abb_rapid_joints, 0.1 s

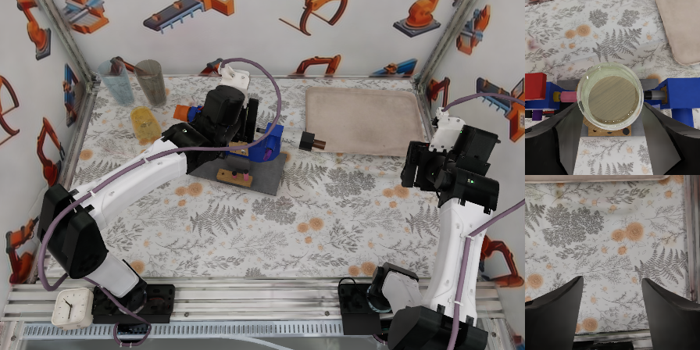R joints -22 54 60 -52 -13 -13, 237 -373 232, 70 -6 -71, -9 -100 0, 61. L joints -43 89 77 -19 -24 -12, 377 48 250, 84 -24 -48, -26 -97 1, 59. Camera -172 7 954, 49 -2 -87, -1 -100 2
T_ROB_R: MoveAbsJ [-22.3,54.0,60.3,-52.5,-12.6,-12.8], vmax, fine, tool0;
T_ROB_R: g_MoveTo 60.6;
T_ROB_L: MoveAbsJ [-42.7,89.3,77.3,-18.7,-24.0,-12.2], vmax, fine, tool0;
T_ROB_L: g_MoveTo 59.1;

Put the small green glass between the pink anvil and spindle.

T_ROB_R: g_MoveTo 60.0;
T_ROB_L: MoveAbsJ [-42.7,89.5,77.4,-19.9,-24.1,-12.3], vmax, fine, tool0;
T_ROB_L: g_MoveTo 18.7;
